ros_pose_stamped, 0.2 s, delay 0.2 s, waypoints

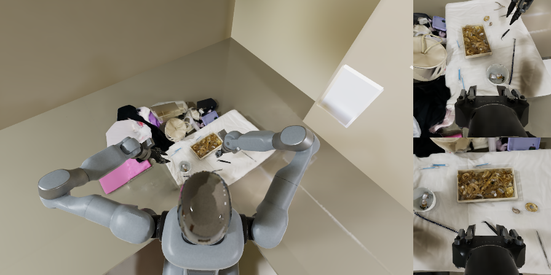R 504 -92 110, 24 16 -96, 58 -81 1, 50. L 454 227 137, 27 -51 -82, -88 -47 0, 49. Camera -155 3 1297, 55 0 -83, 3 -100 2
right_pose: {position: {x: 0.5045, y: -0.0919, z: 0.1100}, orientation: {x: -0.942, y: -0.303, z: -0.142, w: 0.039}}
right_gripper: {position: 0.0495}
left_pose: {position: {x: 0.4537, y: 0.2270, z: 0.1372}, orientation: {x: 0.818, y: -0.491, z: 0.257, w: 0.154}}
left_gripper: {position: 0.0494}

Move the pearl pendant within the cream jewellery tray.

right_pose: {position: {x: 0.4483, y: -0.0999, z: 0.1318}, orientation: {x: -0.941, y: -0.304, z: -0.140, w: 0.044}}
right_gripper: {position: 0.0500}
left_pose: {position: {x: 0.4544, y: 0.2268, z: 0.1368}, orientation: {x: 0.816, y: -0.495, z: 0.258, w: 0.151}}
left_gripper: {position: 0.0495}
